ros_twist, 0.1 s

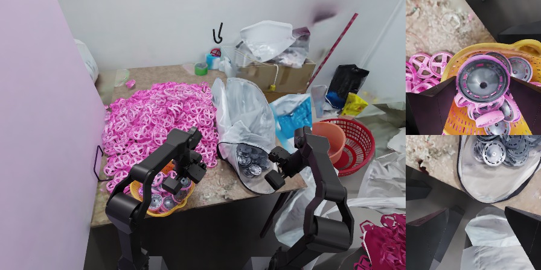R 306 -271 152, 16 18 -97, 61 -79 -4, 73. L 304 94 124, 0 1 -100, -87 50 1, 63. Camera -124 31 836, 69 -1 -72, 0 -100 2

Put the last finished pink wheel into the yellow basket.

right_twist: {linear: {x: 0.000, y: 0.000, z: 0.000}, angular: {x: 0.00, y: 0.00, z: 0.00}}
right_gripper: {position: 0.074}
left_twist: {linear: {x: 0.002, y: 0.002, z: -0.039}, angular: {x: 0.00, y: 0.00, z: 0.00}}
left_gripper: {position: 0.057}
